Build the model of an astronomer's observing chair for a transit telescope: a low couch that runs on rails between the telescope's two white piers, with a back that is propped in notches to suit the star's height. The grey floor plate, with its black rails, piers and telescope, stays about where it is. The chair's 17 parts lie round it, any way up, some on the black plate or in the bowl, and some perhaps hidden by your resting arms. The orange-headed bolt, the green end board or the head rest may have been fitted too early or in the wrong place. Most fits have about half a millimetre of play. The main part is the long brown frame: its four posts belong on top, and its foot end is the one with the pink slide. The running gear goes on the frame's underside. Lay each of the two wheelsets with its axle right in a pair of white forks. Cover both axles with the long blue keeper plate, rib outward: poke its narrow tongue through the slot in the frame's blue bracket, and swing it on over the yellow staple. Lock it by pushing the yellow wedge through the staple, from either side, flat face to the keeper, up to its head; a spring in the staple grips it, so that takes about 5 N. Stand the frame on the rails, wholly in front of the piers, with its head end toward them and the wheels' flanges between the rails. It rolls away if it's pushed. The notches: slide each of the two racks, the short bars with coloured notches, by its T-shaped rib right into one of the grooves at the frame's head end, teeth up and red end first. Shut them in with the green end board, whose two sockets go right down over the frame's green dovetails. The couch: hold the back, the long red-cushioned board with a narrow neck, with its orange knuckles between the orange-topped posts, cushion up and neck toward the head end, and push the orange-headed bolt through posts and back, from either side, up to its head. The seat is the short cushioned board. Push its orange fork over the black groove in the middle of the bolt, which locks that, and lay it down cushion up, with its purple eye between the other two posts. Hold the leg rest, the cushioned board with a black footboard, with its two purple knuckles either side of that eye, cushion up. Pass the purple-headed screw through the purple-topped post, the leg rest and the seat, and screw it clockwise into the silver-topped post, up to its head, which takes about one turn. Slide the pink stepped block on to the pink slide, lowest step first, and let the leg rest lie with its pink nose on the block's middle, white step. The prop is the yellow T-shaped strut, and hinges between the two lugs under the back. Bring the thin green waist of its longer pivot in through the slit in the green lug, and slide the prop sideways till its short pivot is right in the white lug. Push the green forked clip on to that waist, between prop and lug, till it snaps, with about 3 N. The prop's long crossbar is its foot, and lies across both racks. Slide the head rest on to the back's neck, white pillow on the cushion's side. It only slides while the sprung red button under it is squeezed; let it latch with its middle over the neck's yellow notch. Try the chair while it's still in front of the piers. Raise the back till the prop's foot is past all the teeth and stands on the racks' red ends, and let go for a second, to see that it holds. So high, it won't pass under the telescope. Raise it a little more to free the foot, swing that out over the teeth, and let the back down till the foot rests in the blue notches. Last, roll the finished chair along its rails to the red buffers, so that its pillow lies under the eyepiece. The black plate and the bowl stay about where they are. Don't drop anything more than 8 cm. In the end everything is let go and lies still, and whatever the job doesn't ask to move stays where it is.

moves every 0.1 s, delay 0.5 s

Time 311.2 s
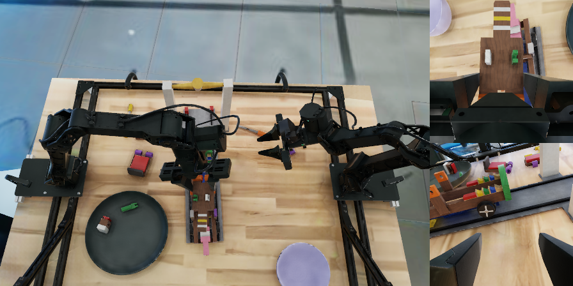C567 R542735348408538494503523597048 L498713306528587459406533505059

R508508510502504498500 L500507499495500503490
R509508510502504497500 L500507499494500503490
R509508509502503497494 L500507500495500503490
R509509509502504497494 L499507499495500504490
R508508509502504498500 L499506499495500503490
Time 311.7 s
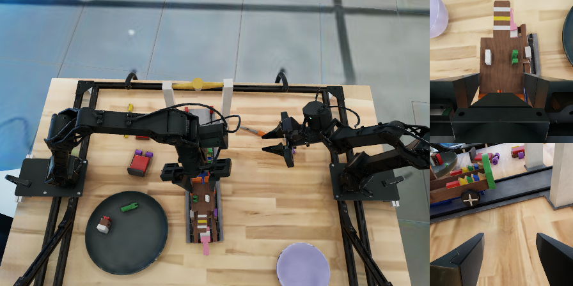C567 R546739353409541500509520598044 L497716305524584451404528502059

R507507509502504498500 L499506498494500503490
R506507509502504497500 L499507499495500503490
R506508507502504497500 L500506499495499503490
R506506507502503497500 L500506499496500502490
R505506506502503498500 L499505500496500502490
